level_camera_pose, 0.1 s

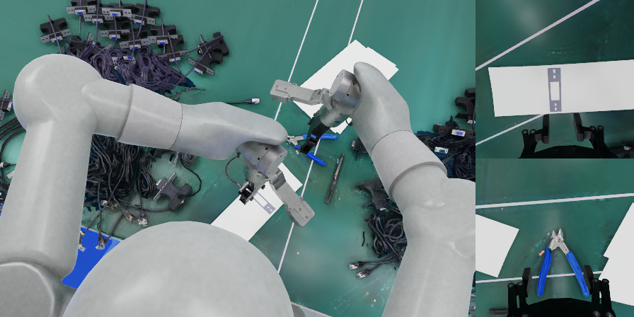R 176 977 440, -21 97 8, 36 0 93, 69. L 42 969 296, 2 100 0, -70 1 -72, 32. Camera 1044, 0 93 36, 100 0 0
R544744360479597508536500593069 L511742324502600500430501428032

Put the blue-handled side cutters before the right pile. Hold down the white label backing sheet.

R545746360480598508537500593070 L512745323501600500430501429033
